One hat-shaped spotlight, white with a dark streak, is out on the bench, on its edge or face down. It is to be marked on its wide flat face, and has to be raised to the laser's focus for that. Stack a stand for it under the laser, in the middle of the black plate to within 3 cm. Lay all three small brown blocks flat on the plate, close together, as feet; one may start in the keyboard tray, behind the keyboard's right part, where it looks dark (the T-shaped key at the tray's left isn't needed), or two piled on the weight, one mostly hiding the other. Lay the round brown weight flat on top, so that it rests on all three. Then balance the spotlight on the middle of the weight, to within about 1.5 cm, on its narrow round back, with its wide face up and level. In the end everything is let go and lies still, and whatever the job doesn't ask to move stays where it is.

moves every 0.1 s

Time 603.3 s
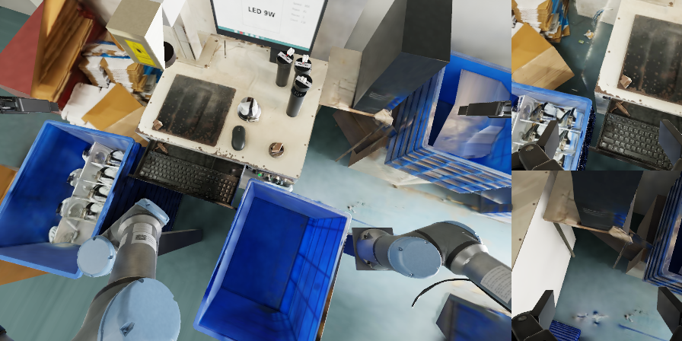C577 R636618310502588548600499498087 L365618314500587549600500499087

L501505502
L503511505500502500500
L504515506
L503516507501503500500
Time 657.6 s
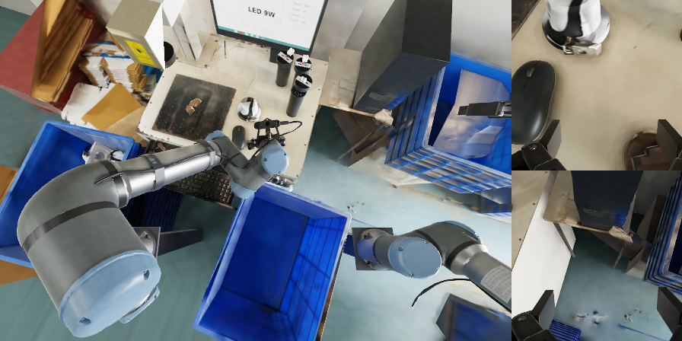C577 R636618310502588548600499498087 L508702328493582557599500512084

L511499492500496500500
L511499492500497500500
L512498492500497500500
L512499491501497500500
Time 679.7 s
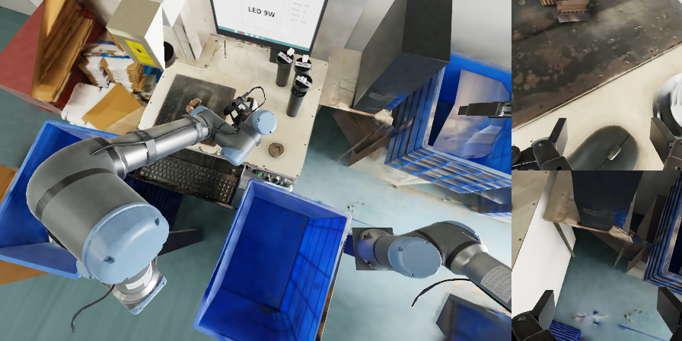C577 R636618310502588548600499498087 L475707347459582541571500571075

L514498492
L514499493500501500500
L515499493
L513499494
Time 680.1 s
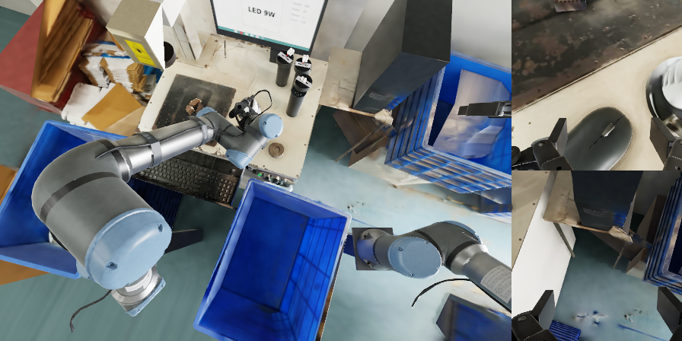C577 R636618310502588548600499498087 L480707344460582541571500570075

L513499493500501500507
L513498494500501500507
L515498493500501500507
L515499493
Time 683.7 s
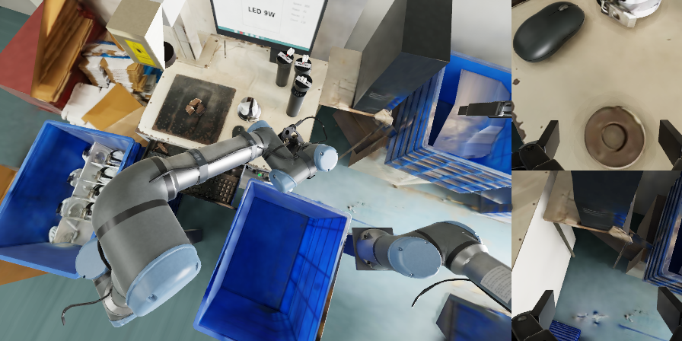C577 R636618310502588548600499498087 L519707321462582544576501565087

L505499498
L506499497
L505500498
L505499498
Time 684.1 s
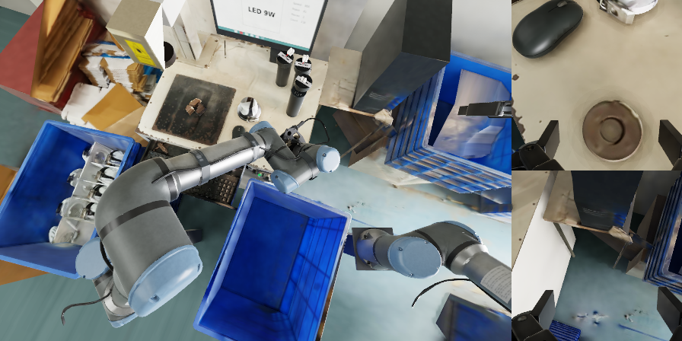C577 R636618310502588548600499498087 L521707320462582544576501565087

L504499499
L504499498500501499500
L503499499
L503499499
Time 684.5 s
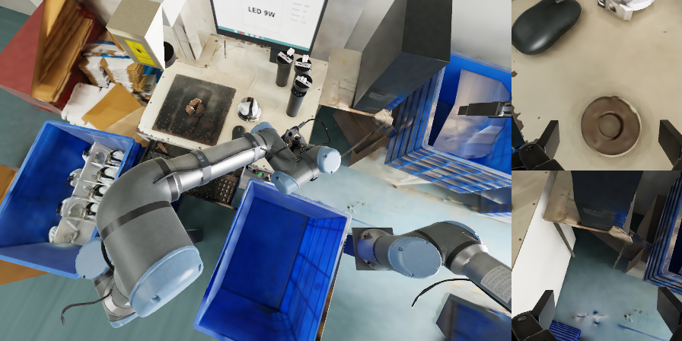C577 R636618310502588548600499498087 L522707320463582544577501564087

L503498499
L504498499
L504498499
L503499499
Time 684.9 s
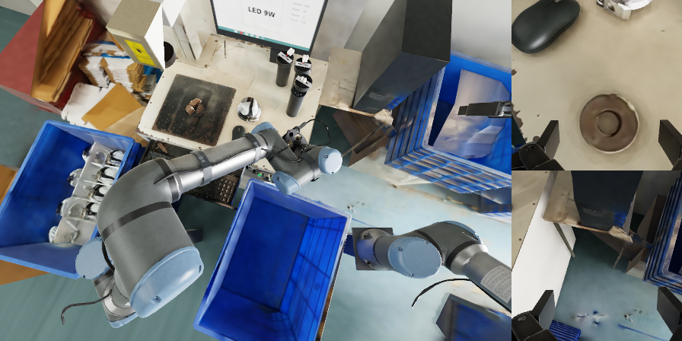C577 R636618310502588548600499498087 L523707319463582544577500564087

L503499499
L503499499
L504499499
L503499499
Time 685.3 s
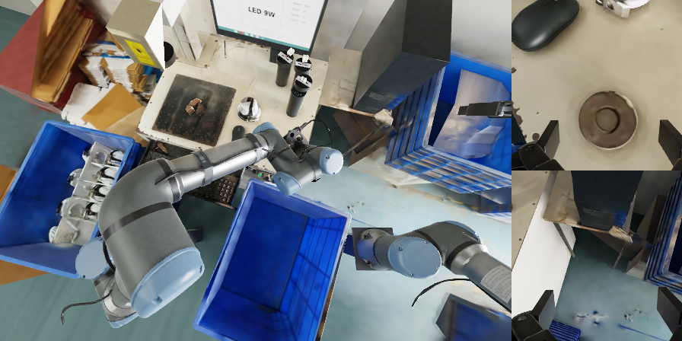C577 R636618310502588548600499498087 L524707319463582544577500564087

L502499499
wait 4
L500505502
L498510504
L497516506
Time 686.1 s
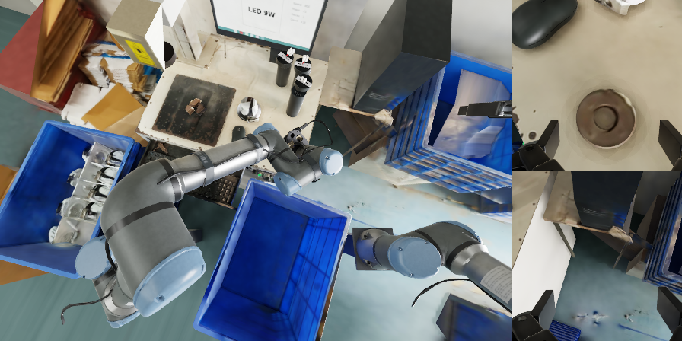C577 R636618310502588548600499498087 L524708319464582544577500564087

L495517506
L496512505
L496511504
L496511504
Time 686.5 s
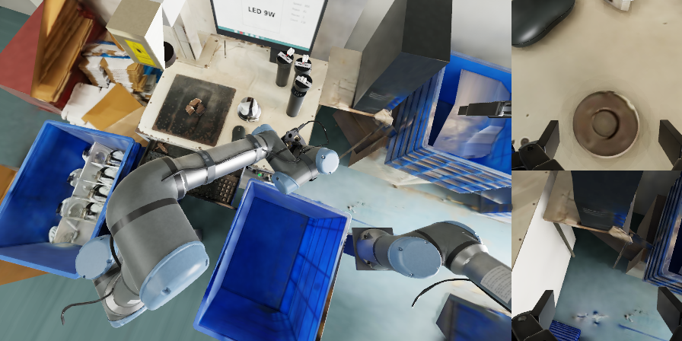C577 R636618310502588548600499498087 L523712321464582544577500564087

L496514504
L496512504
L497511504
L497510504
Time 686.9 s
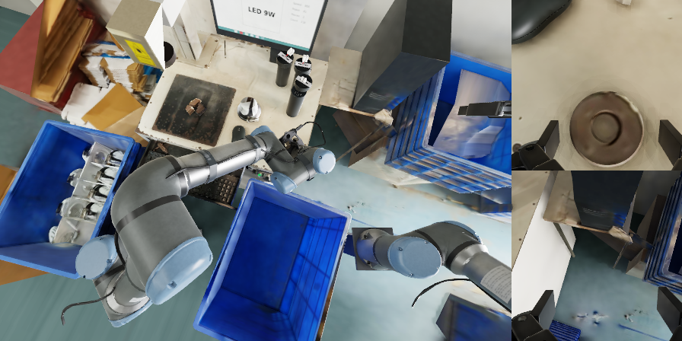C577 R636618310502588548600499498087 L522716322464582544577500564087

L497508503
L497507502
L497505502
L498505502
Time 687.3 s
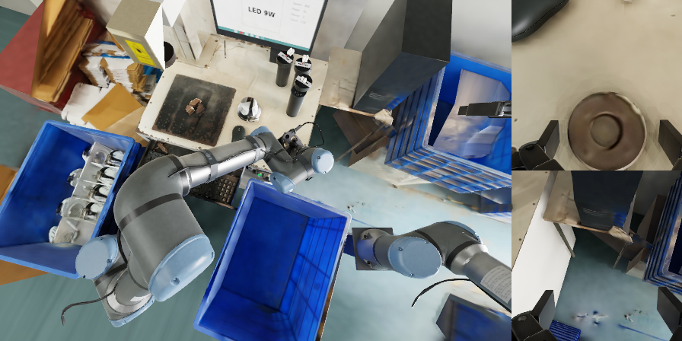C577 R636618310502588548600499498087 L522718323464582544577500564087

L498504501
L498503501
L498502501501500501460
L498501501501500501460
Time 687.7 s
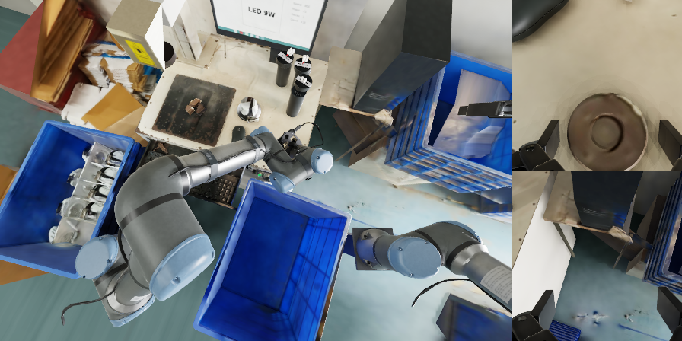C577 R636618310502588548600499498087 L521719323463582544577500564079

L499501500500500500460
L500501500500500500460
L500502500500500500460
L499501500500500500460
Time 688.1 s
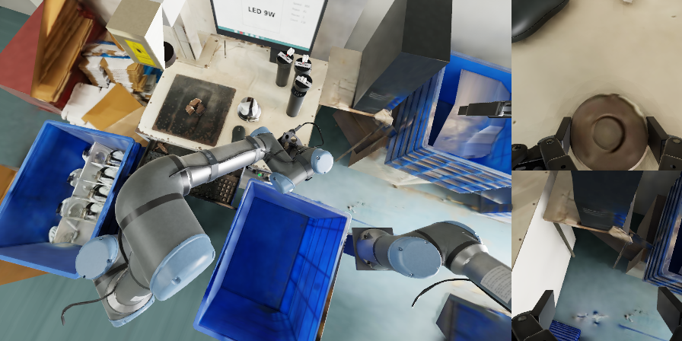C577 R636618310502588548600499498087 L521719323463582545577500564067

L499501500500500500460
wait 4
L499496500
L499490500
L499484500
L501483501
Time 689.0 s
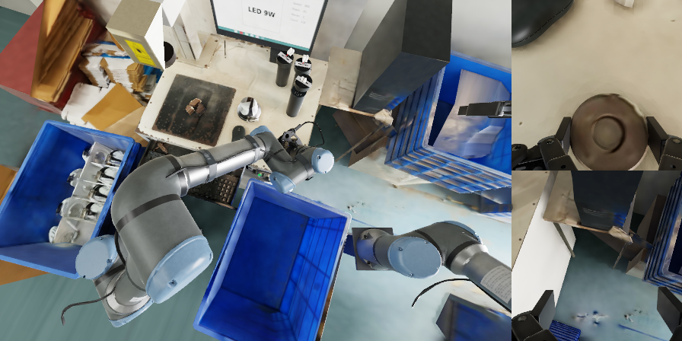C577 R636618310502588548600499498087 L521716323463582544577500564067

L501489501
L501495501
L500497501
L500497501
L500497501
L500498501
L500498501
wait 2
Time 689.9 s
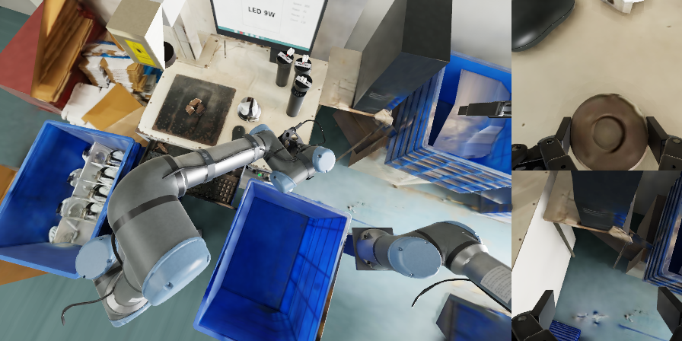C577 R636618310502588548600499498087 L521714323463582544577500564067

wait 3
L498495501
L495490503
L493486504
L492486504
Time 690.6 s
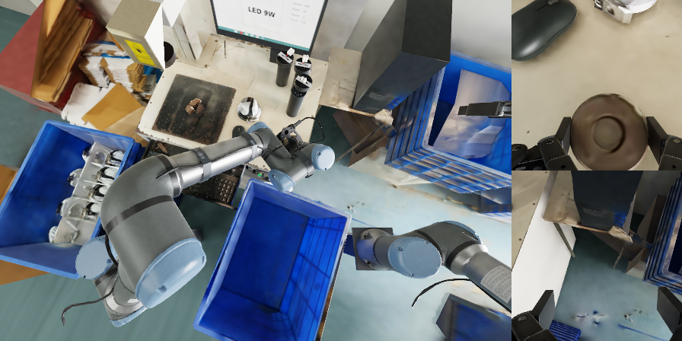C577 R636618310502588548600499498087 L519710324463582545577499564067

L495490502
L492495504
L489498506
L486498508
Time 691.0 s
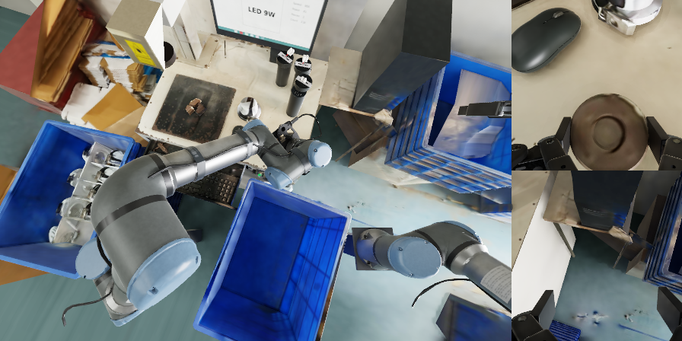C577 R636618310502588548600499498087 L516708326463582545577500564067

L486498508
L486498508
L486498508
L486497508
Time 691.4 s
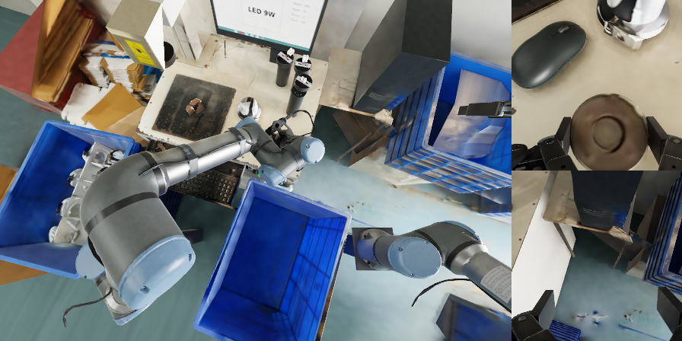C577 R636618310502588548600499498087 L511707329463582545577500564067

L489498506
L489499506
L489500506
L486500508
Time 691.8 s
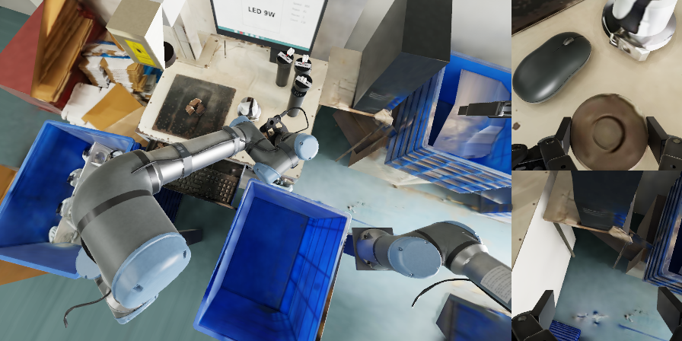C577 R636618310502588548600499498087 L507707331463582545577500564067

L486500508
L486500508
L486500508
L486500508
